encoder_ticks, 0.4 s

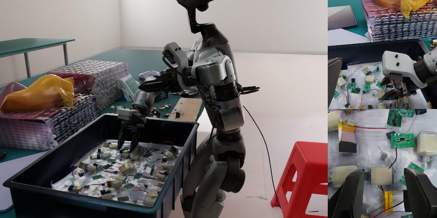R joints -82 33 30 60 7 41 18, 244 247 55, 21 67 -71, 95 -30 -1, 34. L joints 7 45 98 -45 -36 85 -82, 156 284 267, 90 -35 -25, -35 -94 2, 82. Camera 17 1053 457, 13 -94 -32, -99 -14 0
1120,2420,2391,2730,2123,2520,2252,34,2125,2563,3164,1536,1644,3017,1115,82

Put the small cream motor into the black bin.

1136,2391,2397,2566,2127,2661,2256,34,2125,2563,3164,1536,1644,3017,1115,82
